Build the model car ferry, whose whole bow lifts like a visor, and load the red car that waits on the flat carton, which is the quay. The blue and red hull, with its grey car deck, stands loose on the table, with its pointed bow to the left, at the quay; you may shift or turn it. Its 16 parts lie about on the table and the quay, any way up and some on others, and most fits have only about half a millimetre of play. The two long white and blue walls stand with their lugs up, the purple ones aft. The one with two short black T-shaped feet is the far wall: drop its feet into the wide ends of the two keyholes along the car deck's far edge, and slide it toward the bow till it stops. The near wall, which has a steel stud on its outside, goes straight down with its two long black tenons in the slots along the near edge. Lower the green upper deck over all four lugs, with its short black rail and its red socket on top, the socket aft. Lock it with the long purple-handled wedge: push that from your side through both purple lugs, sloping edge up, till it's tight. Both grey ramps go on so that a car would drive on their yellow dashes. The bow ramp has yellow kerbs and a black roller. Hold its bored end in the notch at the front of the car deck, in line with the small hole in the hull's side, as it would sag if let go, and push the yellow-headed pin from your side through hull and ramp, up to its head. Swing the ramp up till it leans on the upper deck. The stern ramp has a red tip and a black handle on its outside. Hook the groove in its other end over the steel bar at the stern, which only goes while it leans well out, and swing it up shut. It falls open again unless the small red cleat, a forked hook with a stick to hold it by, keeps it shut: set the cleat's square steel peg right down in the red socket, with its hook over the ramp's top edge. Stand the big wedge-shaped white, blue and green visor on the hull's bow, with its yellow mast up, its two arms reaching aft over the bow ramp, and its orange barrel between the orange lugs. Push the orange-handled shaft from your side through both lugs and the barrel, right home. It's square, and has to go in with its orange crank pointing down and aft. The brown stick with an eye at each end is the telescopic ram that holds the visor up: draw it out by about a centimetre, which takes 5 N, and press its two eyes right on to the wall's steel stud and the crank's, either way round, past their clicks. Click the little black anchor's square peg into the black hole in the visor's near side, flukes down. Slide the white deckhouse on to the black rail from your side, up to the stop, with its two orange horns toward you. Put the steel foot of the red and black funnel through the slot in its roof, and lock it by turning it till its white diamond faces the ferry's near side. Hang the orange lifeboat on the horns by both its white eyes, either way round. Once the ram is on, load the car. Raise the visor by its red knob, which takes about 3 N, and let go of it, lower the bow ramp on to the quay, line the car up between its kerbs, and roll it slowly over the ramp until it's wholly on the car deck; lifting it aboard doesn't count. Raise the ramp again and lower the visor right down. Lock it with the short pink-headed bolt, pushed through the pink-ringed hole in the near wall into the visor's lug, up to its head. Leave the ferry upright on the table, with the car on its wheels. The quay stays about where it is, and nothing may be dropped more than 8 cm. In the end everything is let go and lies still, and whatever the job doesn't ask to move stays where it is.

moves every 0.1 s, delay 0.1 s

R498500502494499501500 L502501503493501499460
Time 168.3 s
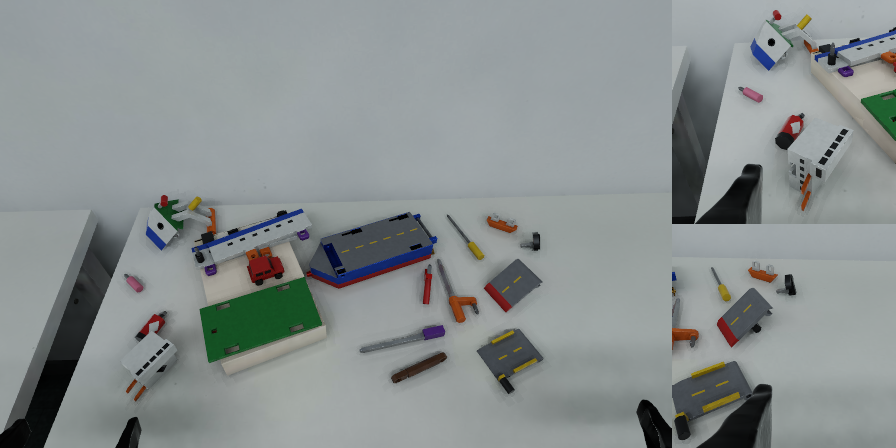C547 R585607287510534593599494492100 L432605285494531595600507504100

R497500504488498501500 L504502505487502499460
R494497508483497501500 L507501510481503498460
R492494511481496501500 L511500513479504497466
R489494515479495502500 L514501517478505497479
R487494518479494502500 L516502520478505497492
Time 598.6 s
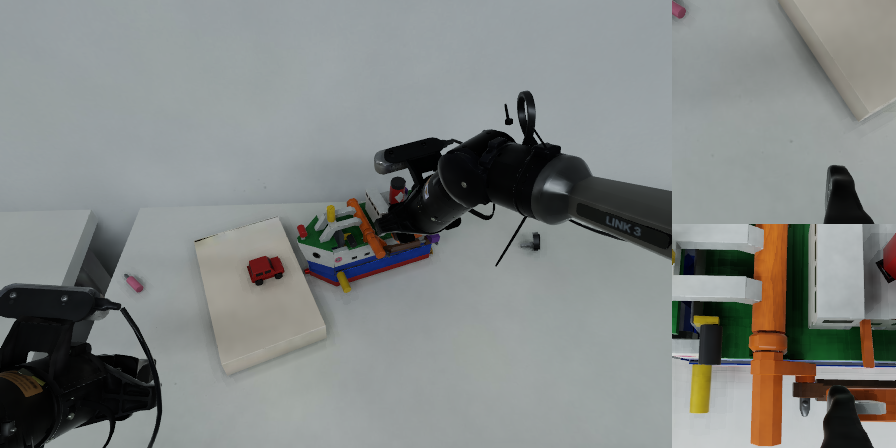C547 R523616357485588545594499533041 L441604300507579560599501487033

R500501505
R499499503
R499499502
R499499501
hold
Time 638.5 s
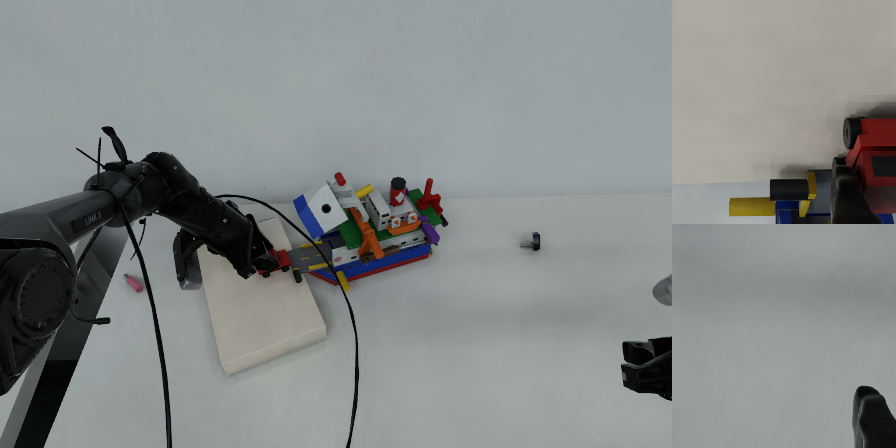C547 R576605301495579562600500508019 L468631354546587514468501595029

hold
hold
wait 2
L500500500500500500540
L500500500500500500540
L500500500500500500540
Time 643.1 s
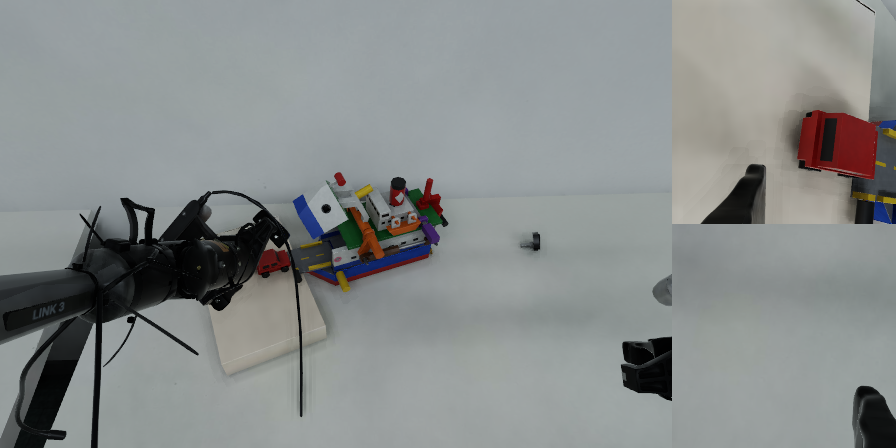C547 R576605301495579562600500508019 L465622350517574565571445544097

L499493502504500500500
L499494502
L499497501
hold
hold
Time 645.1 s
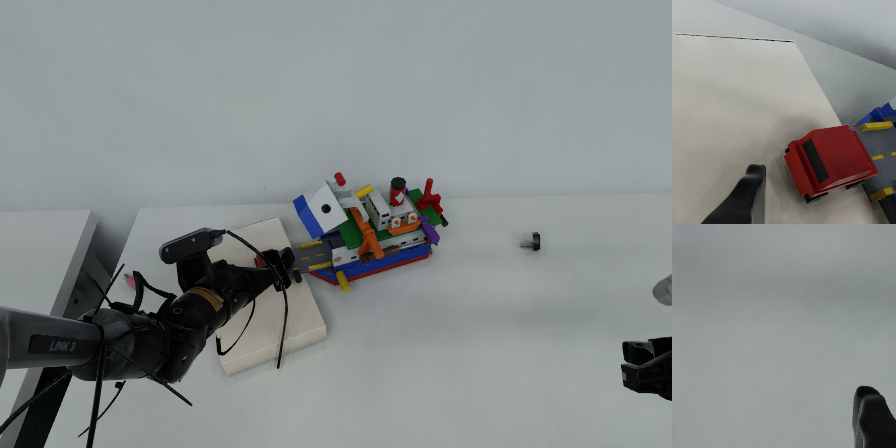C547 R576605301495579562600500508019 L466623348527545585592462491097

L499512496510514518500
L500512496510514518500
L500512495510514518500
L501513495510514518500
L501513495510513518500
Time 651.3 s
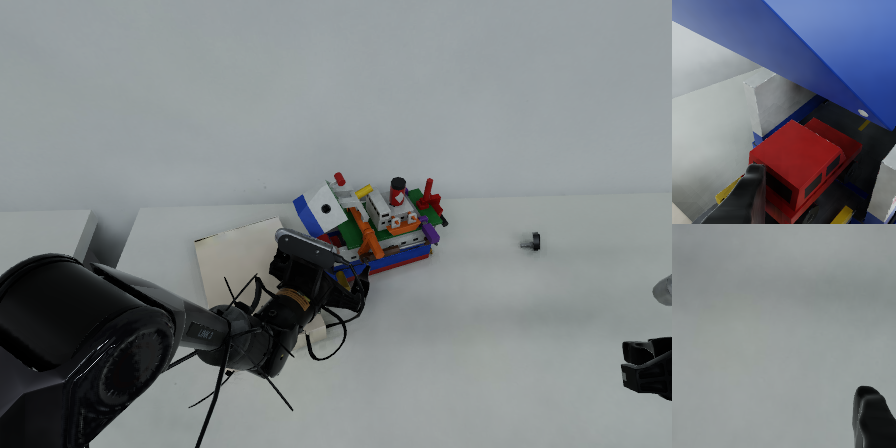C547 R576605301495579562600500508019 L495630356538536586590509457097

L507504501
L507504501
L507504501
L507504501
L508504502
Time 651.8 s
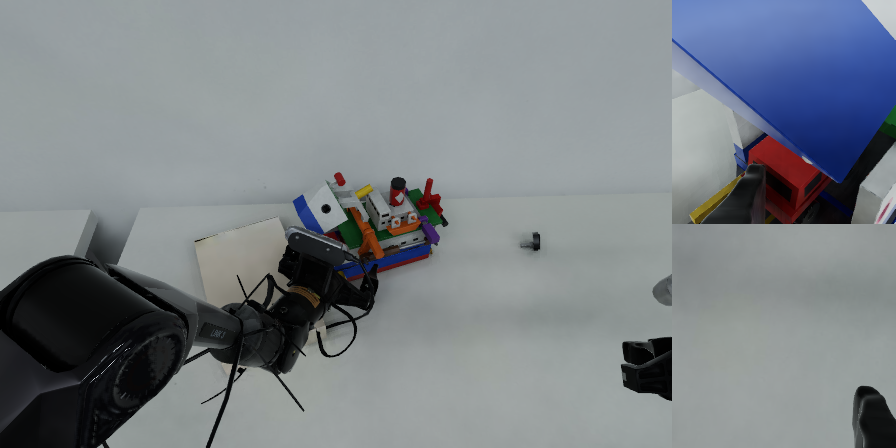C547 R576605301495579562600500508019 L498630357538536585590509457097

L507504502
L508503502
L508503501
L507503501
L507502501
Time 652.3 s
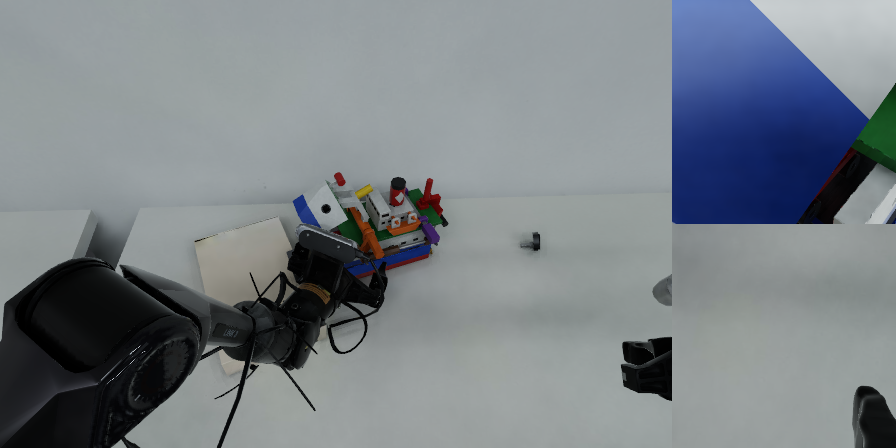C547 R576605301495579562600500508019 L502630358537536586590509457097

L508503501
L508503501
L508503501
L508503501
L507503501
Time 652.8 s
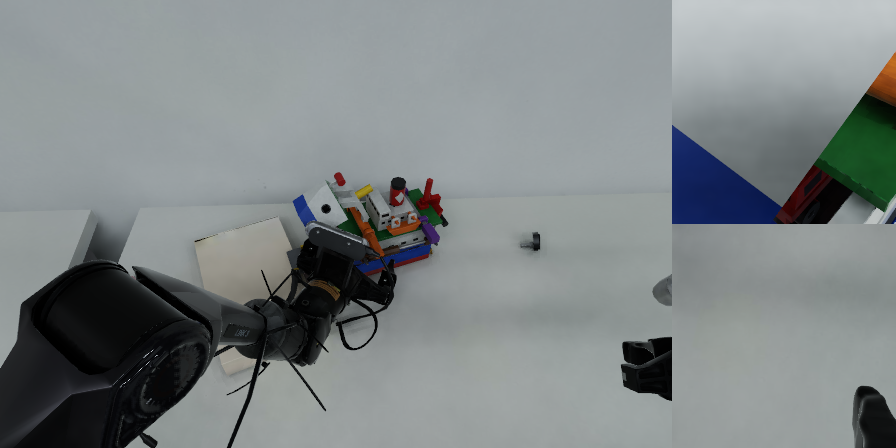C547 R576605301495579562600500508019 L505630359537536585590509457097

L505503500
L502503500
L500503499
L500503499
L500503499
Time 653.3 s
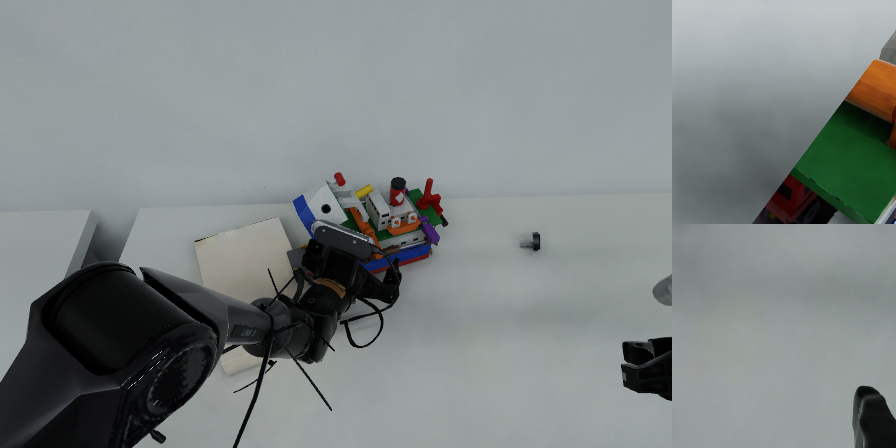C547 R576605301495579562600500508019 L506631359537536585590509457097

L500503499
L500503499
L499503499
L499503499
L499502499
hold
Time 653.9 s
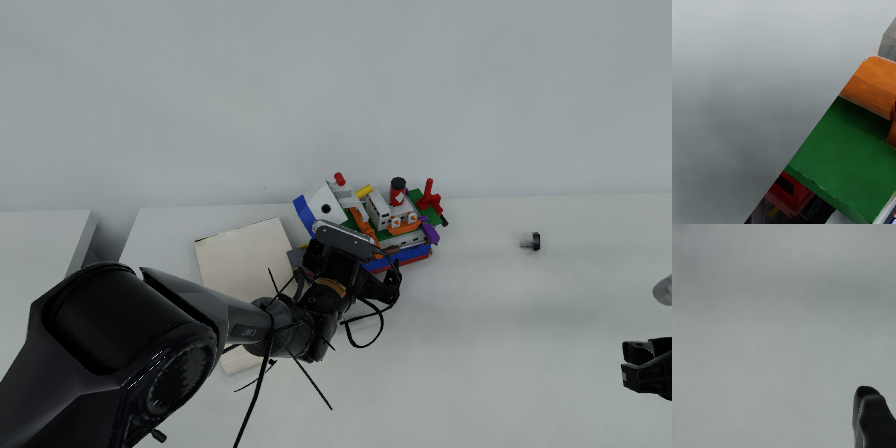C547 R576605301495579562600500508019 L506631359537537585589510456097

hold
hold
hold
L488499497
L476499494501500499500
L468493488
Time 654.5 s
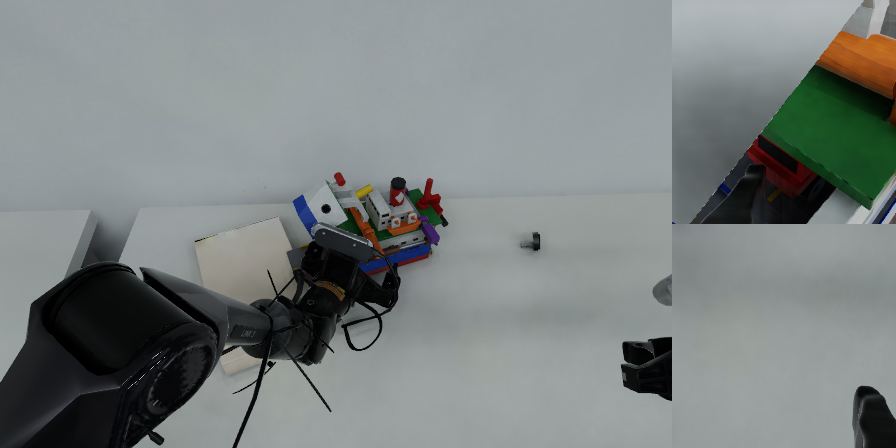C547 R576605301495579562600500508019 L504634357537540584589509456097

L465483485503500498500
L465479480
L469475477
L477474480502500499500
L477476478500499499500
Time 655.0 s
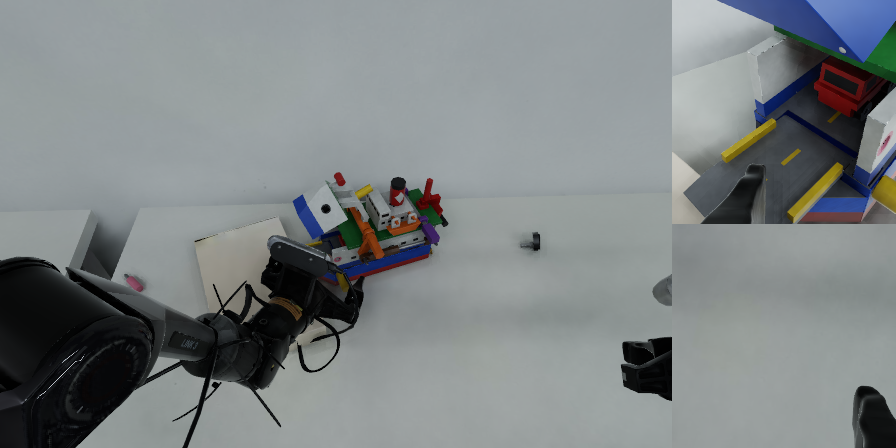C547 R576605301495579562600500508019 L491629350537540584590509457097

L474478476497498500500
L471480472495498501500
L479487481496499501500
L479488480496498501500
L476488477494498502500
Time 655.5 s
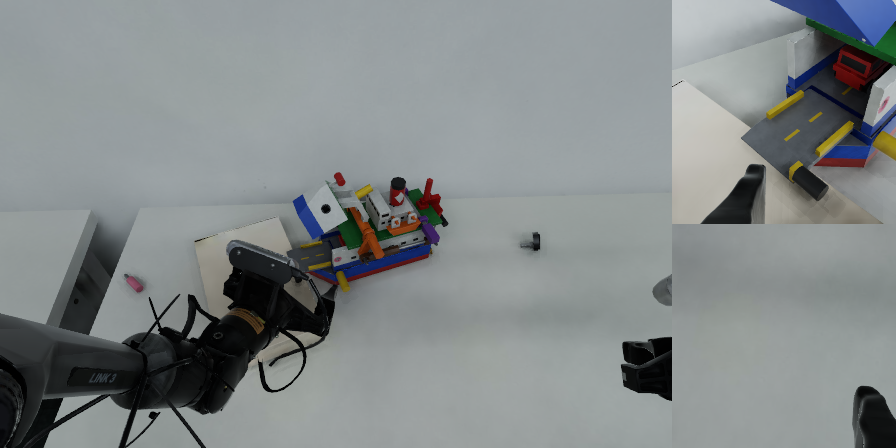C547 R576605301495579562600500508019 L481622340534544583591507459097

L471486471493497502500
L479490480495498501500
L479490479494498502500
L476488476494497502500
L471487471492497502500
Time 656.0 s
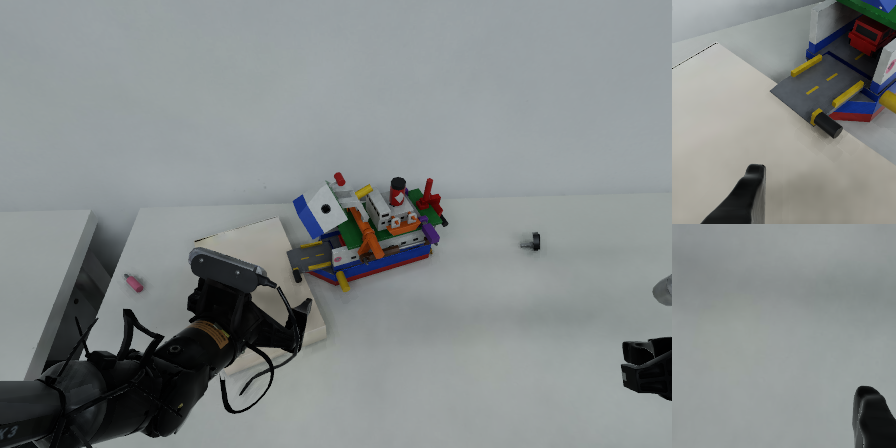C547 R576605301495579562600500508019 L472617331530551580592505462097

L479492479494498502500
L488496488490499504500
L494497494487499506500
L495497497483499507500
L497497499481500508500
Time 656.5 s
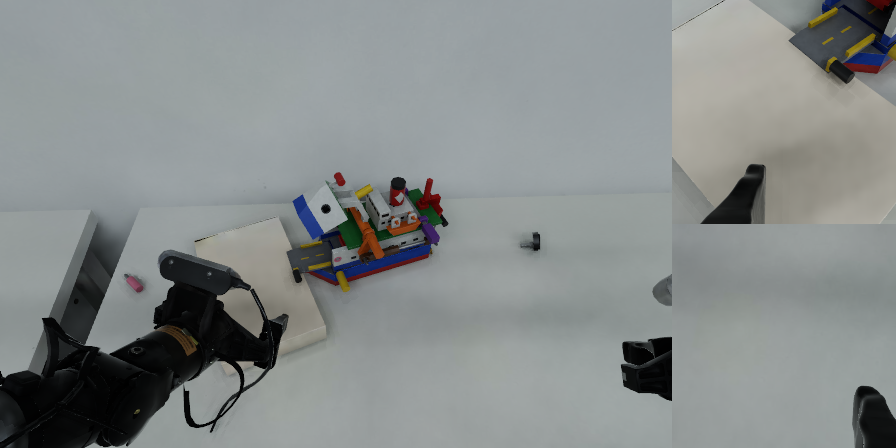C547 R576605301495579562600500508019 L466615324525564573593504464097

L497498498481499508500
L496498497480499508500
L486496487486496505500
L477492478492494503500
L477491479497494501500
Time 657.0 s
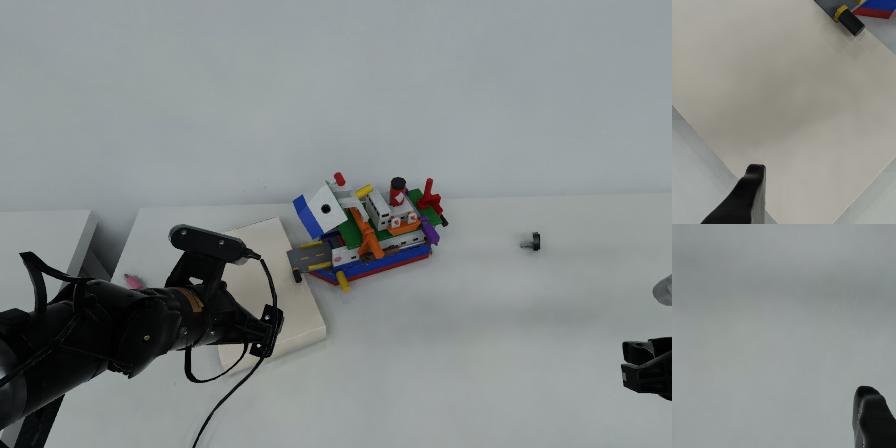C547 R576605301495579562600500508019 L463614320517582555594503467097

L475488477500493500500
L472488474501493499500
L470487472502492499500
L471487473502493499500
L475488476502494499500
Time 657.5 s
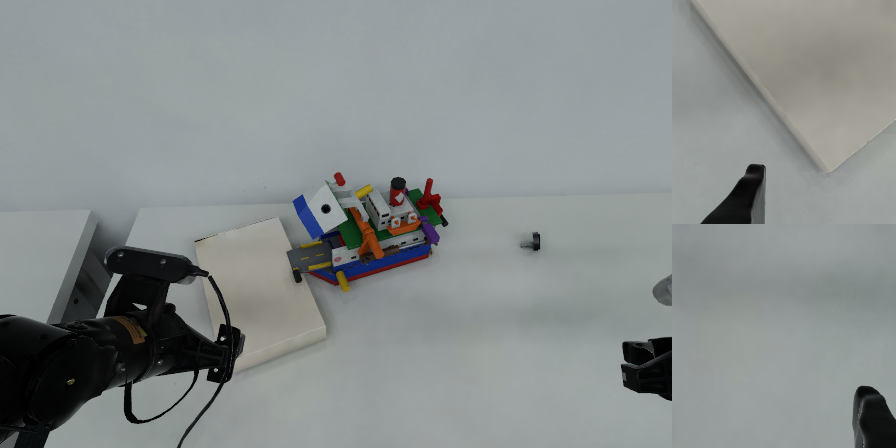C547 R576605301495579562600500508019 L453610311512581557597502476097

L479490479502495499500
L483492482501496499500
L487494486501497499500
L489495489500498500500
L491496491500498500500
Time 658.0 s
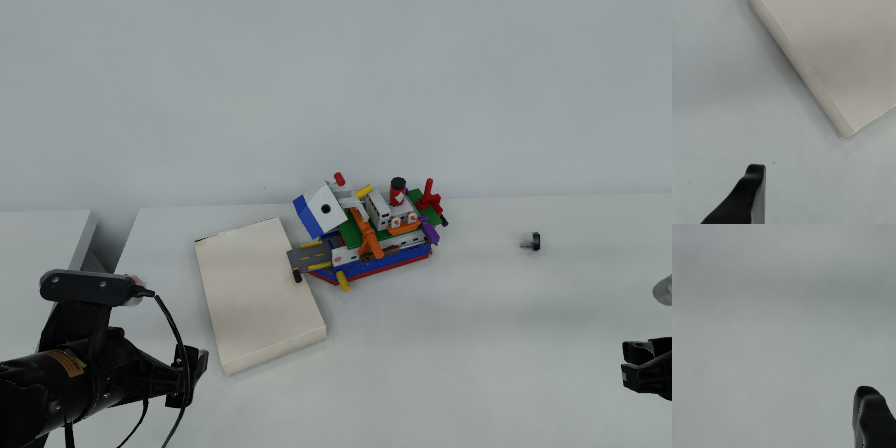C547 R576605301495579562600500508019 L445606304510580560599500484097

L492496492
L493496492501499500500
L494496492501499500500
L494497492
L495497494500499500500
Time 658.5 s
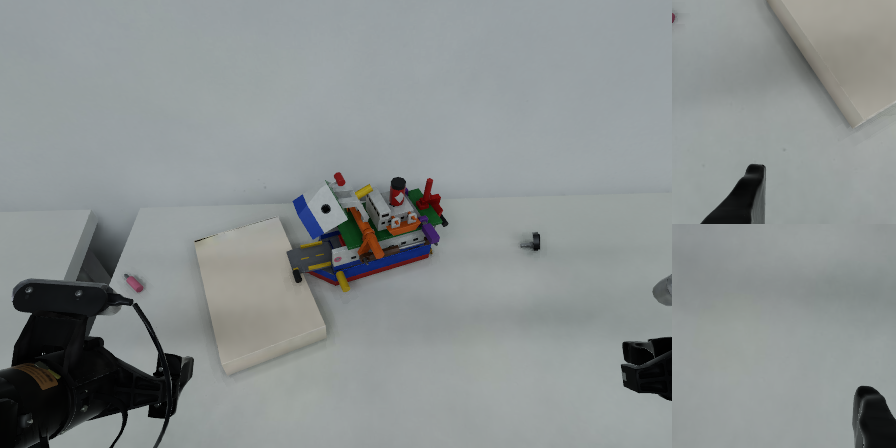C547 R576605301495579562600500508019 L442605301508579561599500487097

L497498496
L498499497
L499498498
L499498499
hold
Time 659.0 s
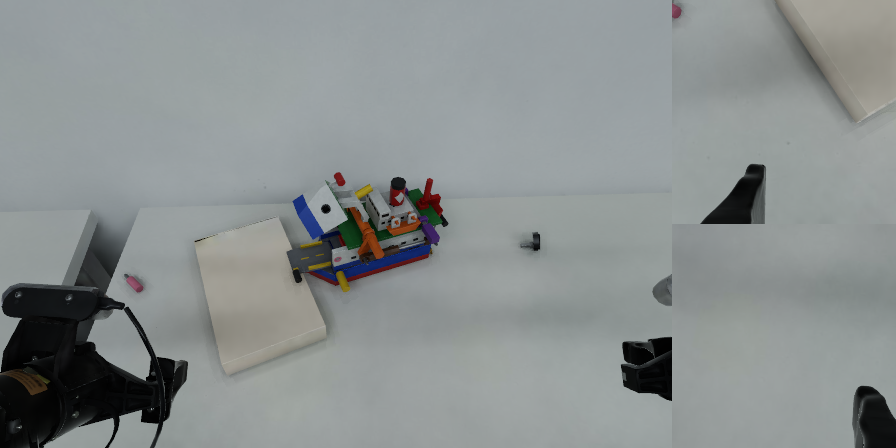C547 R576605301495579562600500508019 L441604300508580560599500487097

hold
hold
hold
hold
hold
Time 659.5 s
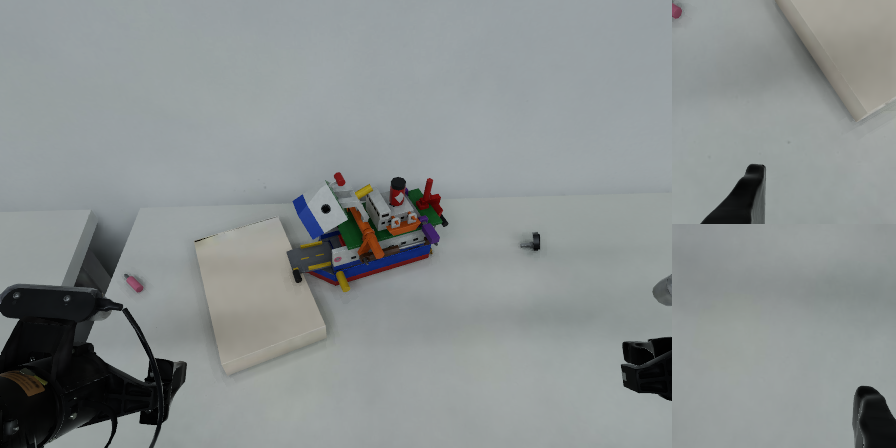C547 R576605301495579562600500508019 L441604300508579560599500487097

hold
R487504505
R475507510501498500500
R466507516503498501500
R463509520504497501500
R460509521504497501500
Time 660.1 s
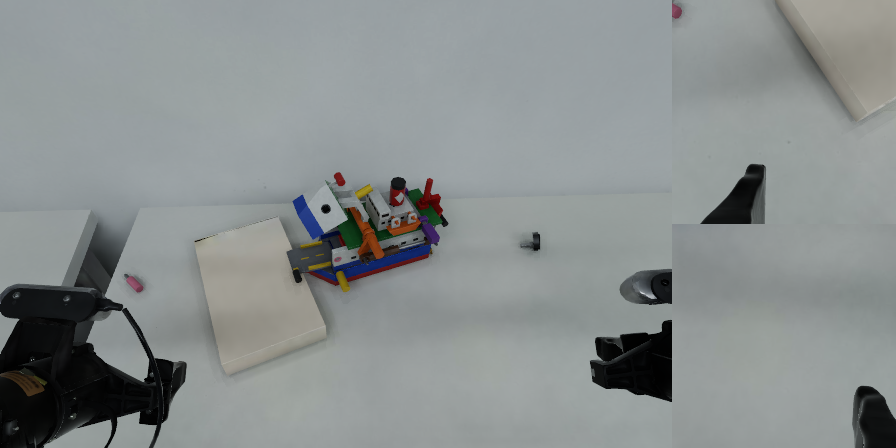C547 R567607305493577563599500510019 L441604300508579560599500487097

R458509521504497501500
R468505517503498501500
R467503518504498501500
R464504518504497501500
R464504517504497501500
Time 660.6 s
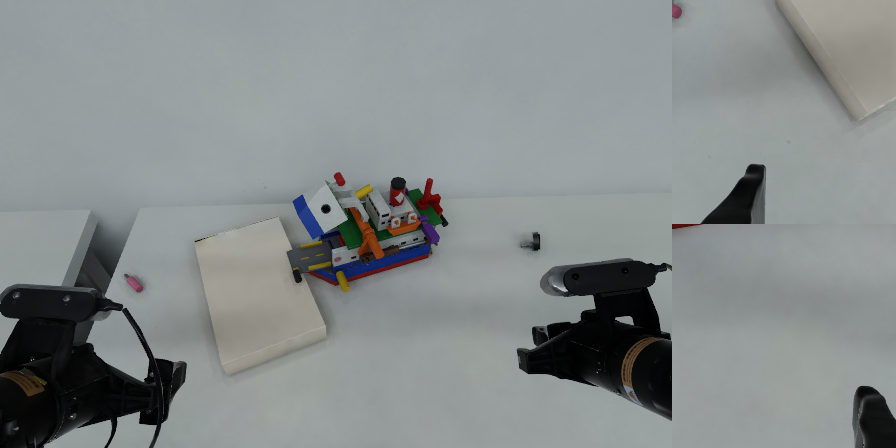C547 R554612311492576564599499513019 L441604300508579560599500487097

R462505518503496501500
R460506519503496501500
R456507520503496501500
R468504514503497502500
R468504514503497501500
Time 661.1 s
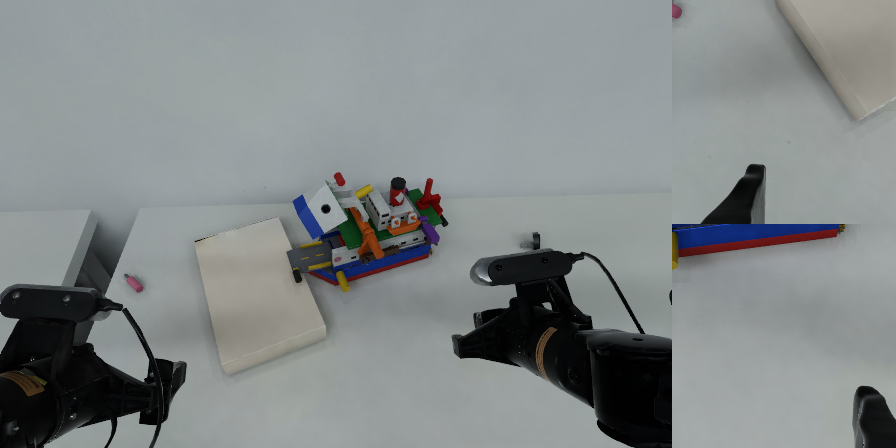C547 R539615318489574566599500516019 L441604300508579560599500487097

R465506516503497501500
R459507519503496501500
R470505513503497501500
R469505513503497500500
R465506515503497500500
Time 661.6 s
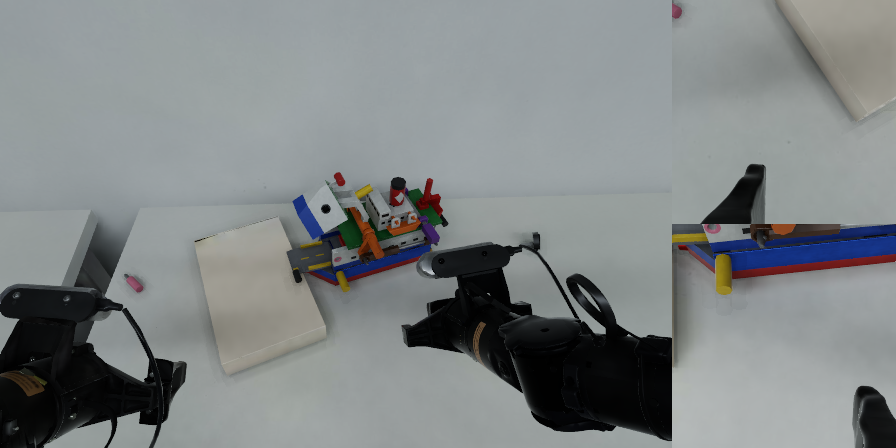C547 R527618323485572568598501520019 L441604300508579560599500487097

R459507518504497500500
R472505514503498500500
R472504514503498500500
R469505516504498499500
R461507519504497499500
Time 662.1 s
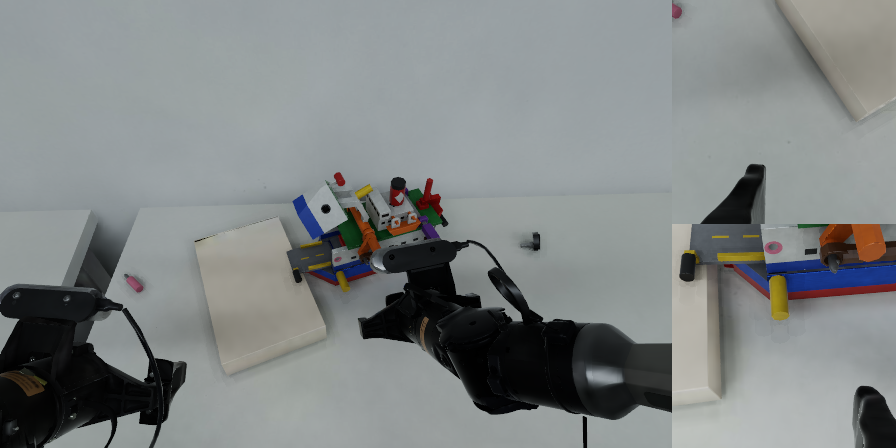C547 R515621328482570569597502524019 L441604300508579560599500487097

R471505514503498499500
R472504514503498500500
R469505516504498500500
R462506518504498500500
R472505513504498499500
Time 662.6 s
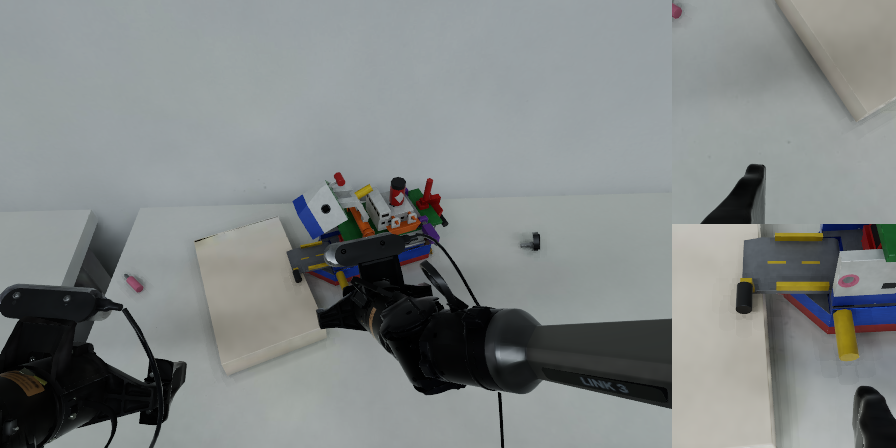C547 R500624335478568570596502528019 L441604300508579560599500487097

R473504512504498499500
R474504513503498499500
R472504514504498499500
R475504511503498498500
R481504508
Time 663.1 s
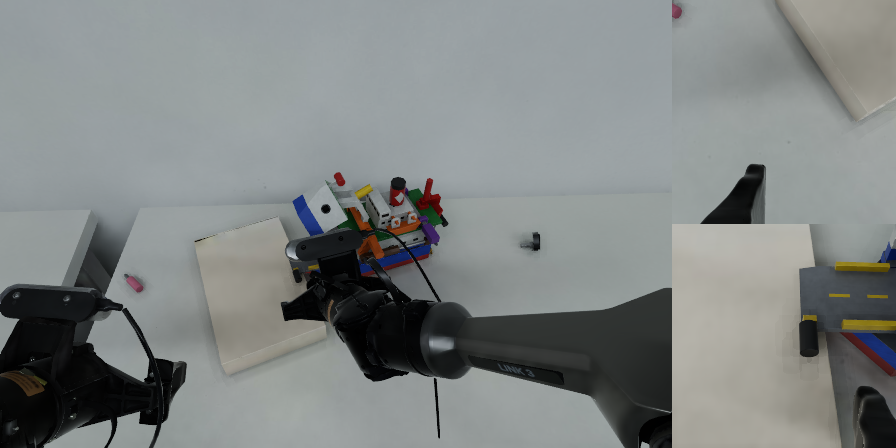C547 R489627341476566572595502531019 L441604300508579560599500487097

R485503506
R488502505502500499500
R489501505
R490501504
R491501504502499499500
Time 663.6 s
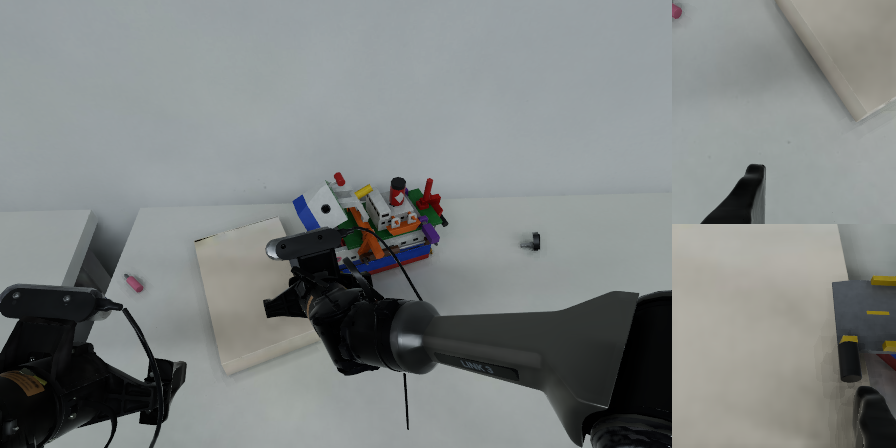C547 R484628343475565572595502531019 L441604300508579560599500487097

R491501504
R491501504
R493500502
R495500501
R497500500
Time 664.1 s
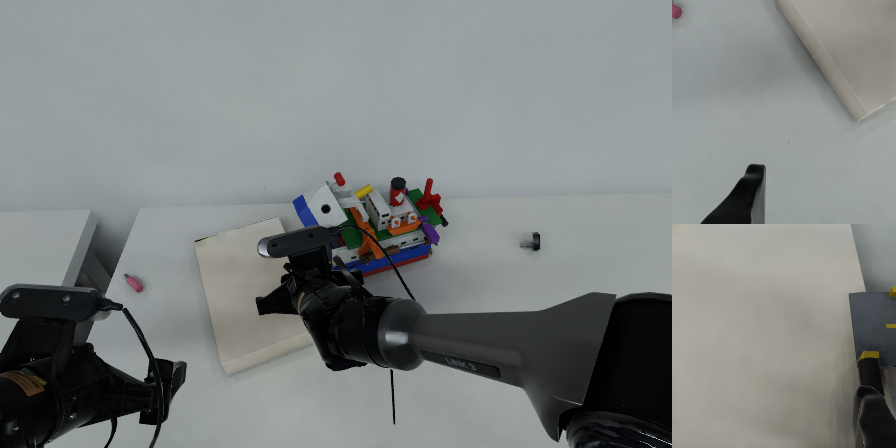C547 R482629344475564572595501532019 L441604300508579560599500487097

R498500500
hold
hold
hold
hold
hold
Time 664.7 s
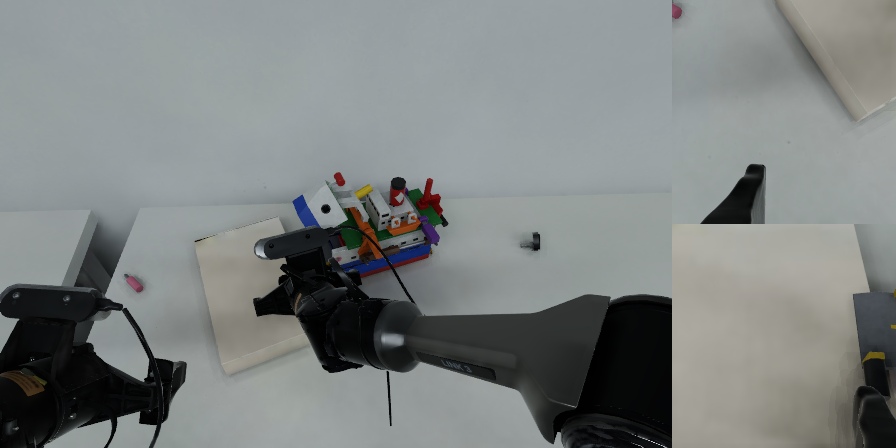C547 R481629344475564573595500532019 L441604300508579560599500487097

hold
hold
R499503505
R499506509
R499507510
R500507509
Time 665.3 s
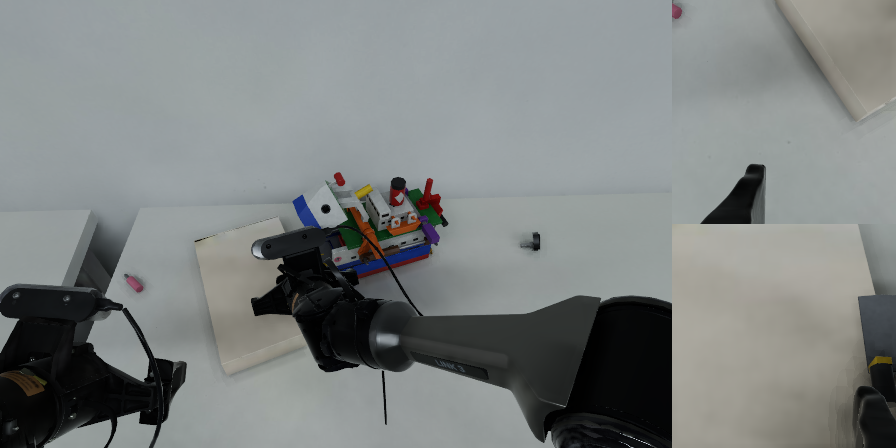C547 R480630345475564573595500532019 L441604300508579560599500487097

R500506509
R499505509
R498505508
R498505508
R498505508
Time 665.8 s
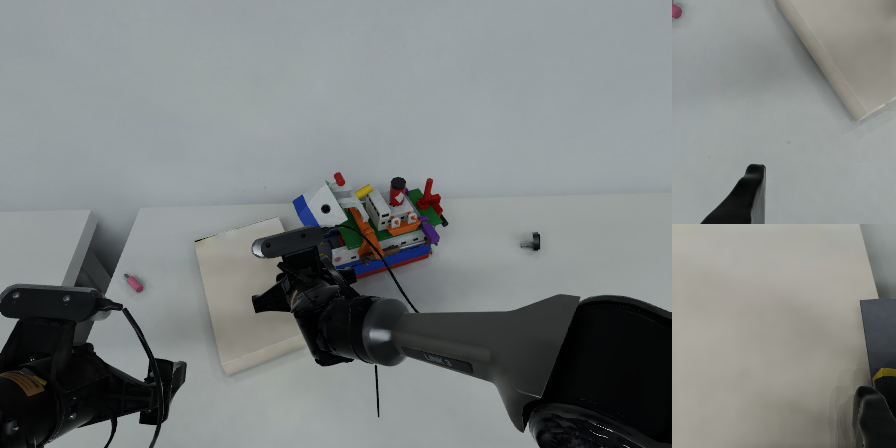C547 R480632348476564573595499532019 L441604300508579560599500487097

R499504506
R500502504
R500500503
R500500502
R500500502
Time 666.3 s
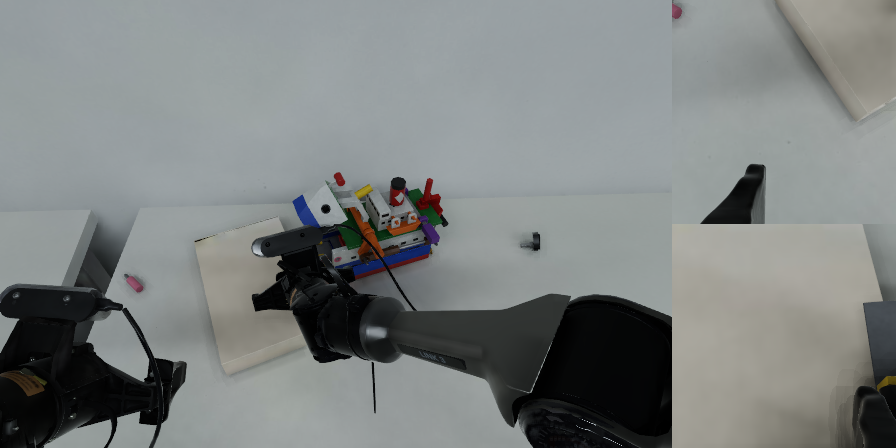C547 R479633349476564573595499532019 L441604300508579560599500487097

hold
hold
hold
hold
hold
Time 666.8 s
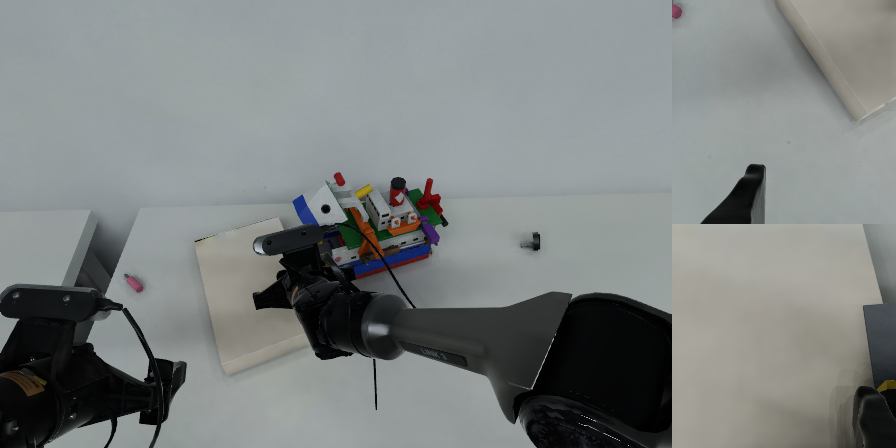C547 R479634350475564573595500532019 L441604300508579560599500487097

hold
R500500500500501500481
R500500500500501500481
R500500500501501500492
R500500500501500500492
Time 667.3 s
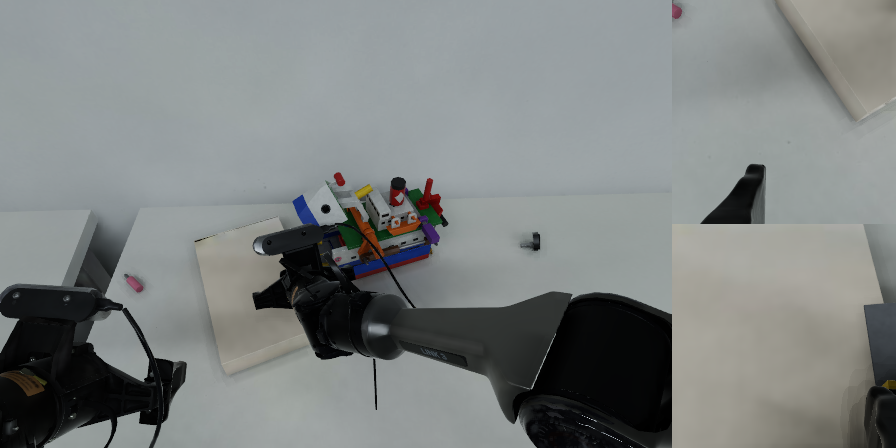C547 R479634350475564572595500532009 L441604300508579560599500487097

R501500500500500500492
hold
hold
hold
hold
R503493500501500498492
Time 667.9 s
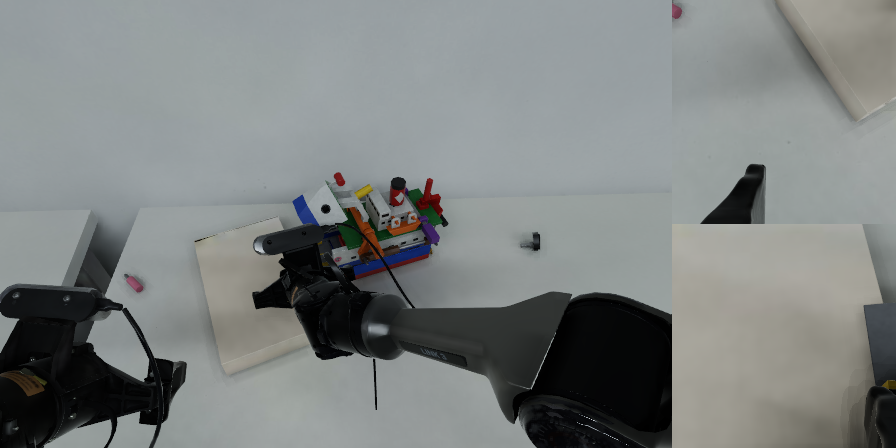C547 R479633350475564573595501532009 L441604300508579560599500487097

R505486501501500497492
R508481502502500496492
R511478503502501496492
R513478505502501496492
R515480505501501496492
